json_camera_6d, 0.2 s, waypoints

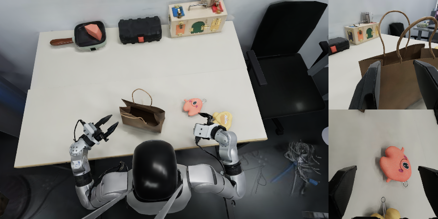R 150 55 908, -53 -33 78, 21 -94 -26, 71. L -208 44 827, 73 -65 20, 68 68 -29, 36. Camera 976, -1 -38 -93
{"right": {"position": [0.150, 0.055, 0.908], "rotation": [-0.820, -0.031, -0.572, 0.214, -0.943, -0.256], "gripper": 0.071}, "left": {"position": [-0.208, 0.044, 0.827], "rotation": [-0.053, -0.344, -0.937, 0.679, 0.676, -0.286], "gripper": 0.036}}

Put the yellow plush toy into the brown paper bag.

{"right": {"position": [0.188, 0.061, 0.907], "rotation": [-0.941, 0.064, -0.333, 0.117, -0.861, -0.496], "gripper": 0.072}, "left": {"position": [-0.208, 0.044, 0.827], "rotation": [-0.054, -0.344, -0.937, 0.679, 0.676, -0.287], "gripper": 0.036}}
